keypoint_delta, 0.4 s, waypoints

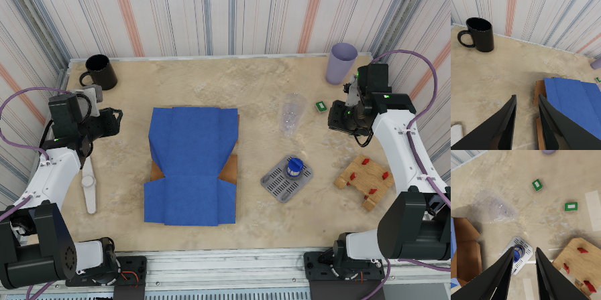R 287 749 510, -13 88 46, 96 23 -17, 30. L -308 756 543, 25 56 79, 94 -34 -5, 31. Camera 936, -1 87 50, 100 1 0

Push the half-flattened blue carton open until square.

R464512466452494462450505483 L490502515542490474561507479
